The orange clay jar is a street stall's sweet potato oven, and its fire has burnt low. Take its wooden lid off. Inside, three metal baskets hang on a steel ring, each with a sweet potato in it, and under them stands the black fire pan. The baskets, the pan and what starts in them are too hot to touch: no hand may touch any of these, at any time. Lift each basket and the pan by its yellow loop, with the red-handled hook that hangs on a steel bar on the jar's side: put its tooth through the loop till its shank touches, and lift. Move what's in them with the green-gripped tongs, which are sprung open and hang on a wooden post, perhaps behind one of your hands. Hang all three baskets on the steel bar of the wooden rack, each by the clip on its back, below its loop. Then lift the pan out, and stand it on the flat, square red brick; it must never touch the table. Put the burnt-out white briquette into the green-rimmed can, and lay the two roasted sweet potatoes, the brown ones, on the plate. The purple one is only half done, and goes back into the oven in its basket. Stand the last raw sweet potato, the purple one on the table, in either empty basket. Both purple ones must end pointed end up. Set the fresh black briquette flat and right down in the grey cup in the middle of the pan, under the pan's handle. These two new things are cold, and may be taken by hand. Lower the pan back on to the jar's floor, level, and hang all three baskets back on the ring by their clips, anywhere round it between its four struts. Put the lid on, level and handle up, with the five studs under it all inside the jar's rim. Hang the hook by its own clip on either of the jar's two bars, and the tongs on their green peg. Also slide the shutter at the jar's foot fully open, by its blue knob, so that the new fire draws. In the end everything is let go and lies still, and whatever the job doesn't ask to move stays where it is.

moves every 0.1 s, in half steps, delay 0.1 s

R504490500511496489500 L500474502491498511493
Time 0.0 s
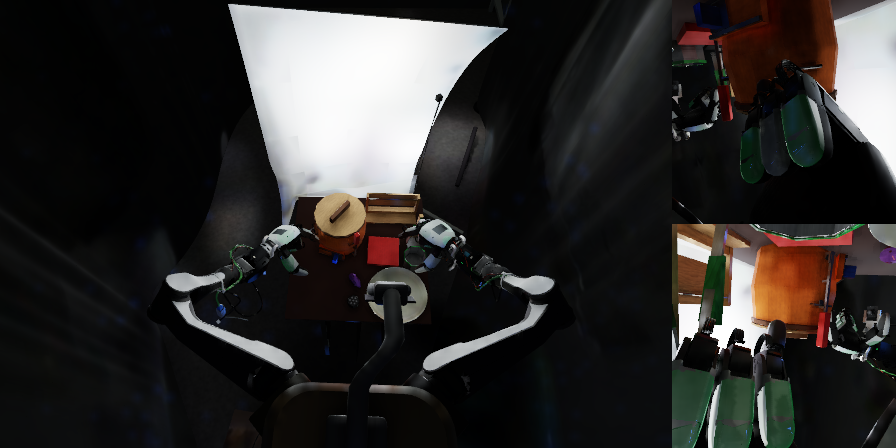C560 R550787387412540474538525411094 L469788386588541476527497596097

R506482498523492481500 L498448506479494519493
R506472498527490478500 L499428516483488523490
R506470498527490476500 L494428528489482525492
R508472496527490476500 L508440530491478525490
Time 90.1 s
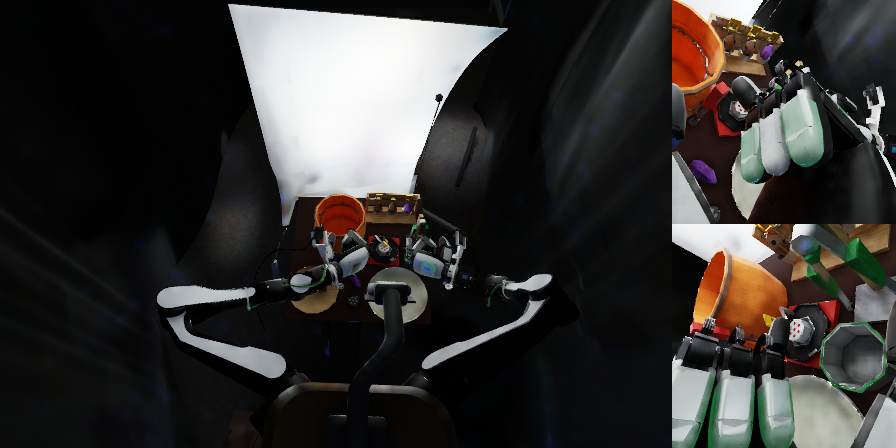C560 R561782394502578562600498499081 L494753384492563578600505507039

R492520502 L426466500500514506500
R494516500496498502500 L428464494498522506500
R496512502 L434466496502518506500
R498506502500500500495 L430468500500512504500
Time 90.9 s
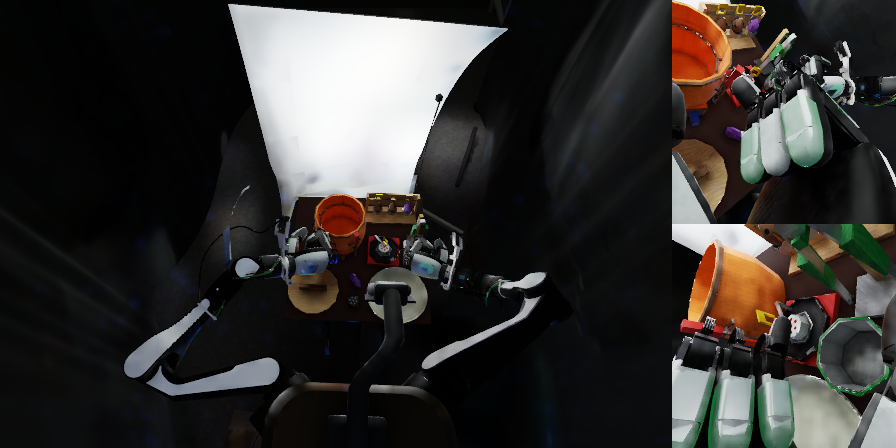C560 R559786394500579561600500500078 L475743381508563577598511481039

R500504500 L472486496500508500500
L476486495500506500500
R500502500 L478490497500504500500
R500502500 L486492499
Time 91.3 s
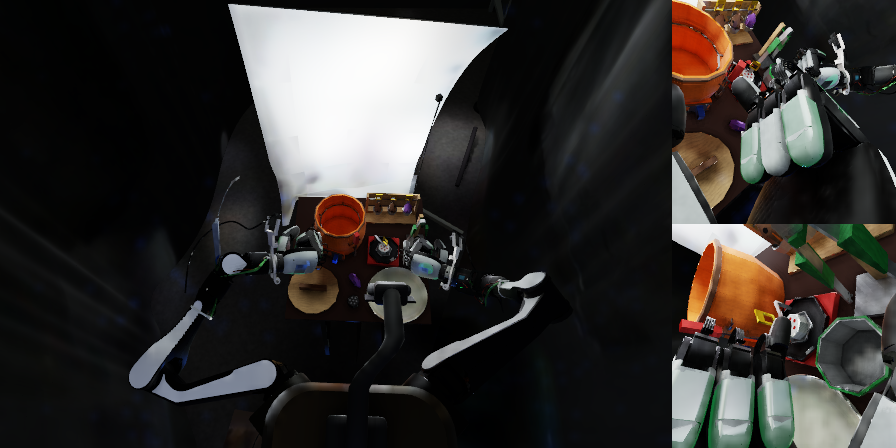C560 R559786394500580560600500500078 L471741380511563577596512476039

L486494499500504500500
L486494497500506502500
L488496499
L492496498
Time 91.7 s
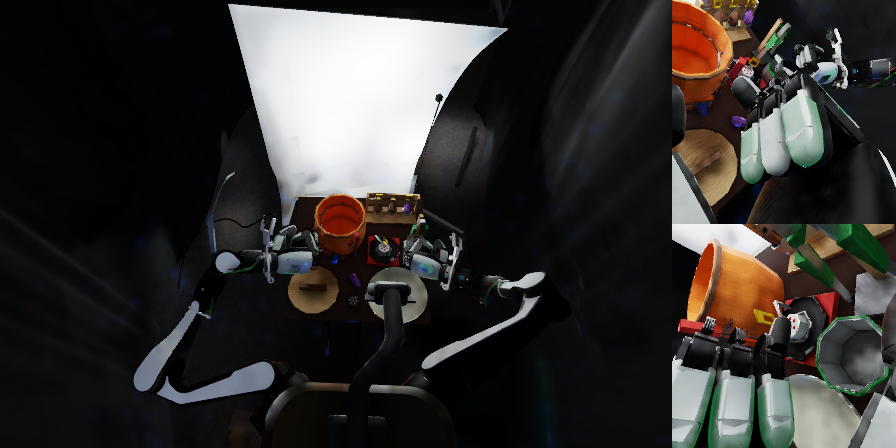C560 R559786394500580561600500500078 L469740379513563576596512473039

L492498496
L492498498500502500500
L494498498
L494500500
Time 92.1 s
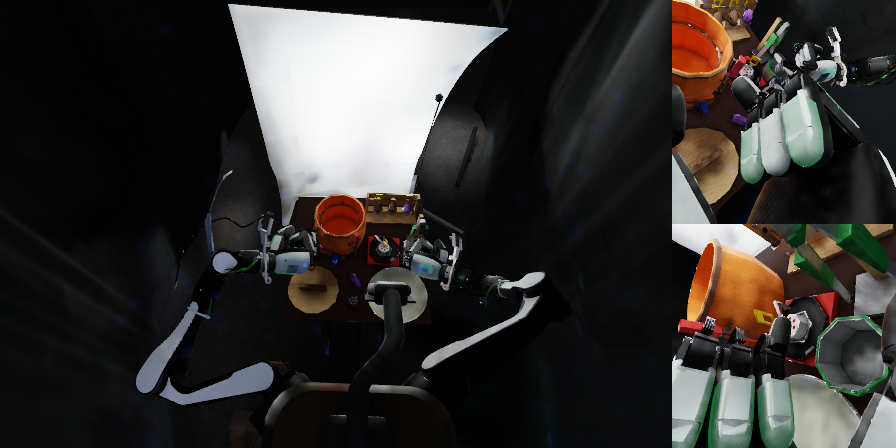C560 R559786394500580561600500500078 L468739379514563576595513472039

hold
hold
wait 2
R499506522
R498508542
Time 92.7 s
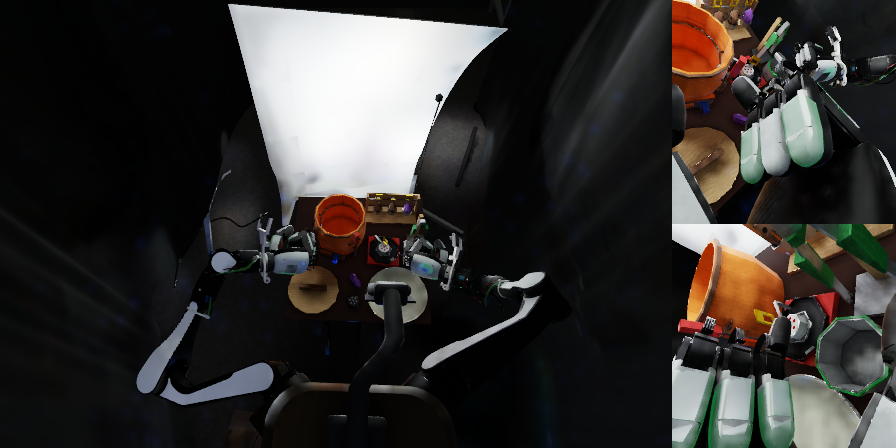C560 R559787395499580560600501500078 L467739379514563576595513472039

R498506536
R498506530
R496508528
R496506528
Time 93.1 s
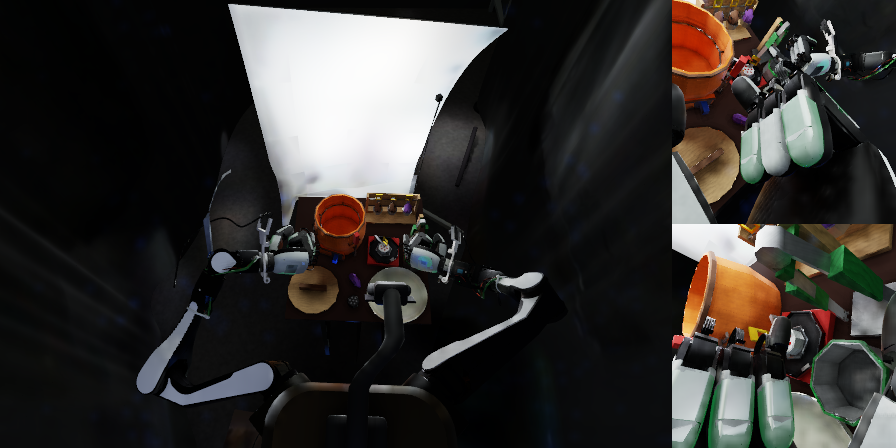C560 R559788402500580560600501500078 L467739379514563576595513472039

R497504524
R497504520
R497504518
R497502512
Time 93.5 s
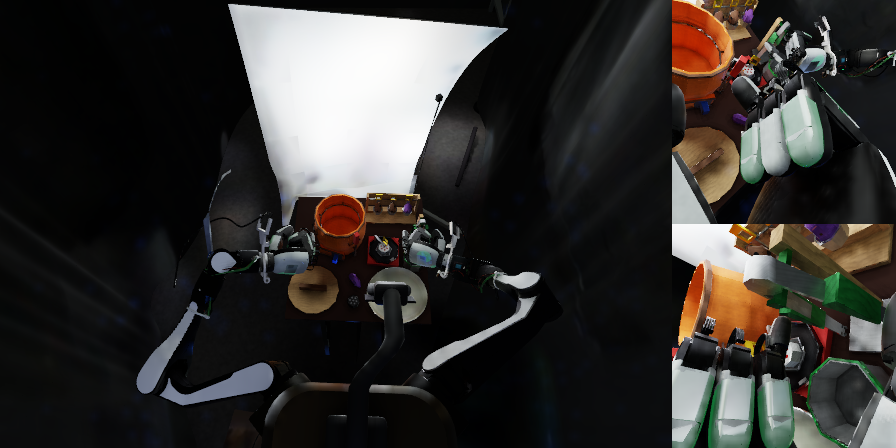C560 R559789406500579561600501500078 L467739379514563576595512472039

R499500512
R499502512
R499500512
R497500510
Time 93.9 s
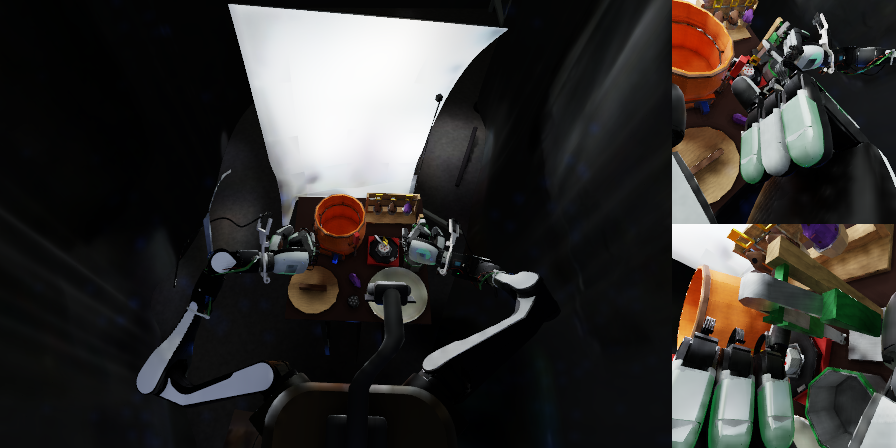C560 R559789408500579561600501500078 L467739379514563576595512472039

R496500506
hold
R500502502500500502464
R500500502500500502464
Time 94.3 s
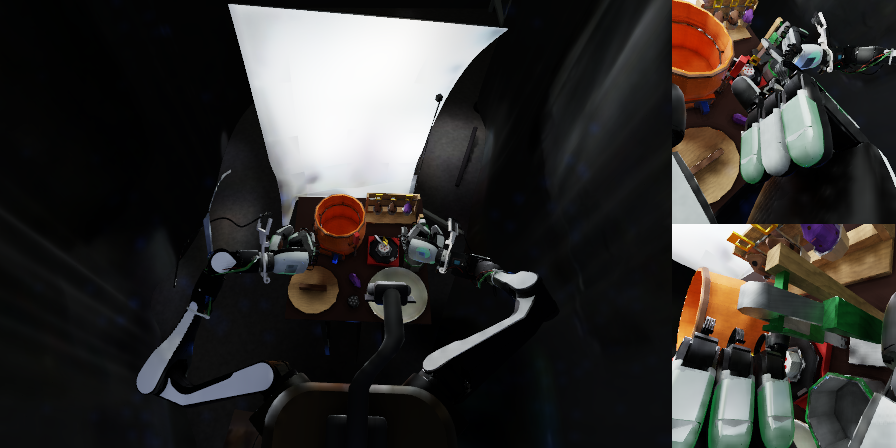C560 R559789409500579561600501500067 L467739379514563576595512472039

R500500500500500500475
R500500498500500500490
hold
hold
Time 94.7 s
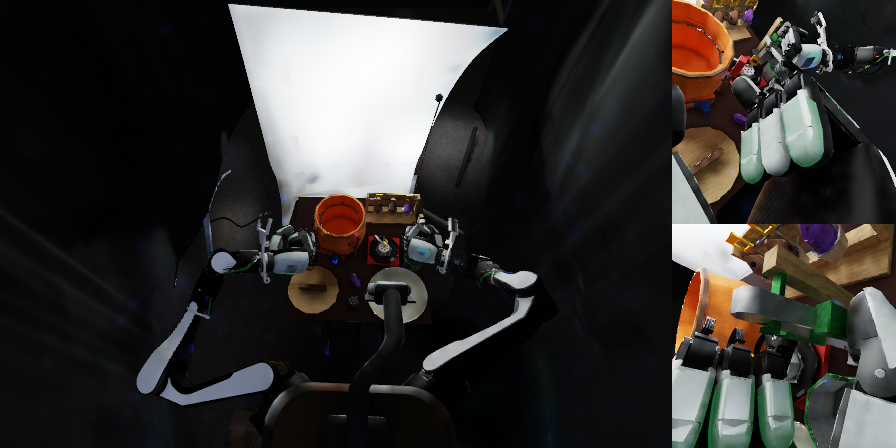C560 R559789409500579561600501500044 L467739379514563576595512472039

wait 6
R500490498
R502480496
R503466486
R507454478
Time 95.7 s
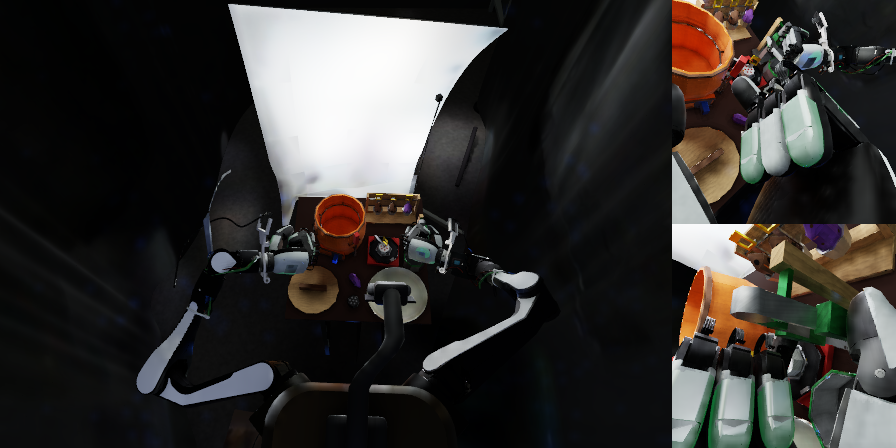C560 R559787407499580560600501500044 L467739379514563576595512473039

R502446470502498500500
R500442466
R478432473502494504500
R459426478502490508500
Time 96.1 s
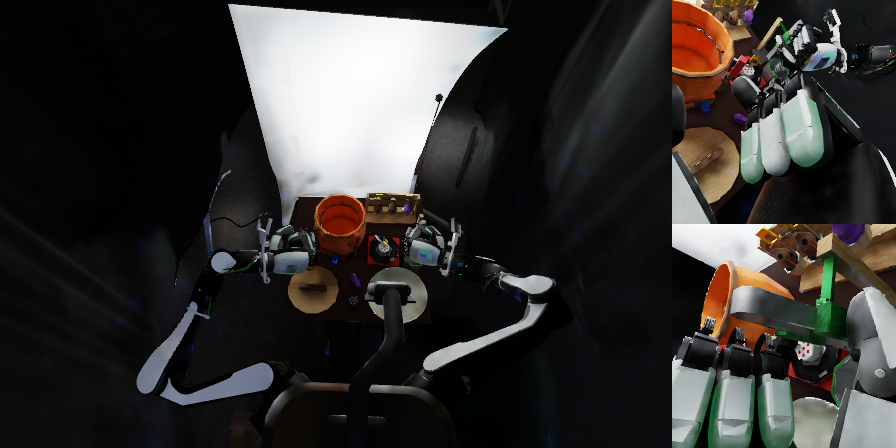C560 R556778401496580559600503503044 L467739379514563576595512473039

R459440490506480504500
R470460494508472498500
R478476501508468496500
R482482505506466496500
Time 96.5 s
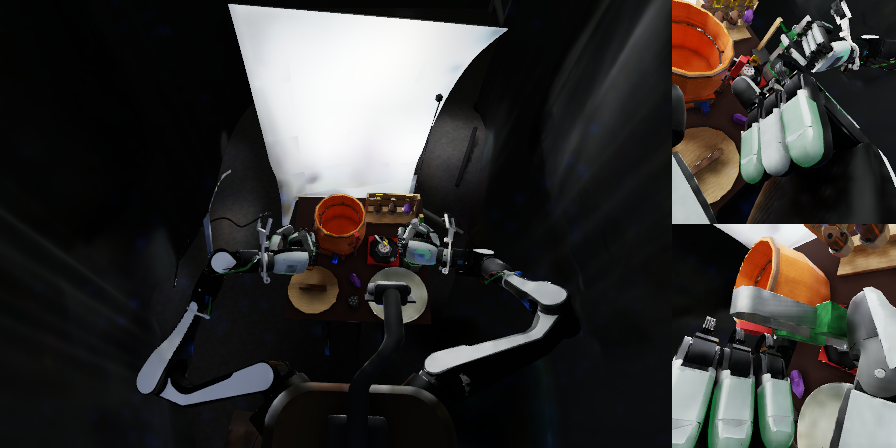C560 R549769398485579559598504520044 L467739379514563576595512473039

R476484503504464496500
R474486502504462496500
R472486502504462498500
R470488500504464498500
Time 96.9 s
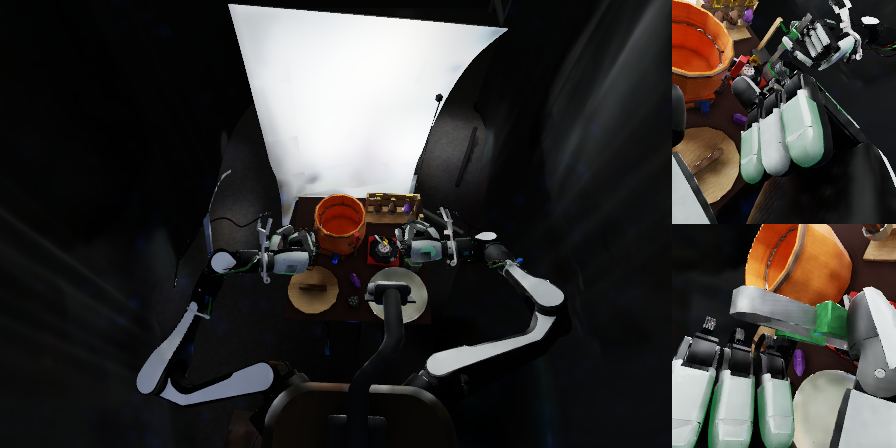C560 R545767397473579554590500544044 L467739379514563576595512473039

R454494499502470500500
R440496500500474502500
R442520503500482502500
R452536507500490502500
